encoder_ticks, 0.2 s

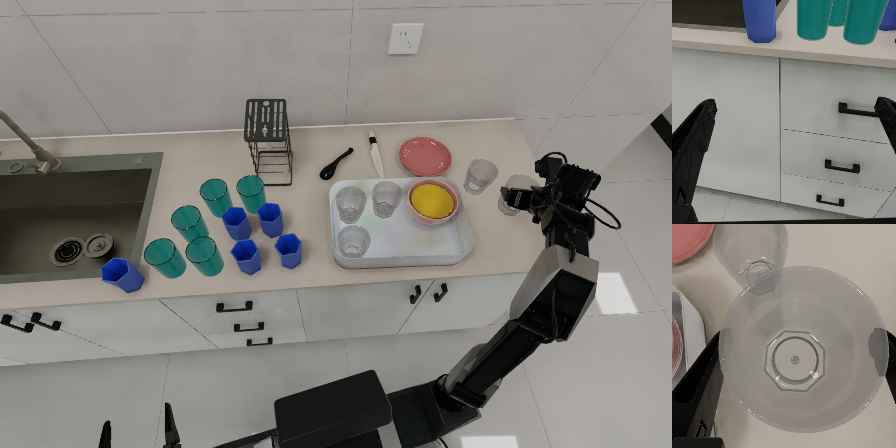R joints -43 105 -93 26 15 -12, 368 -619 170, 74 -31 -60, -39 -92 -1, 84. L joints 0 0 0 -1 1 0, 126 341 86, 100 1 -2, 1 -100 1, 106. Camera -3 -3 869, 49 -16 -85, -28 -96 2
1561,3246,995,2343,2224,1914,84,2051,2047,2047,2037,2065,2048,106

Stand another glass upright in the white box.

1602,3198,1044,2333,2247,1891,43,2051,2047,2047,2037,2065,2048,106
